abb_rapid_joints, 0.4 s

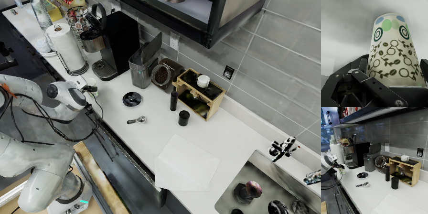R joints -52 -29 102 -149 -25 203 51, 359 471 77, 56 44 -70, -62 78 -1, 82. Camera 201 -421 956, 37 45 -81, 77 -64 0
MoveAbsJ [-52.3,-29.4,102.3,-148.6,-24.7,203.3,50.6], vmax, fine, tool0;
g_MoveTo 81.5;

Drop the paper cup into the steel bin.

MoveAbsJ [-37.8,-22.4,87.7,-149.2,-26.4,195.1,47.5], vmax, fine, tool0;
g_MoveTo 81.7;
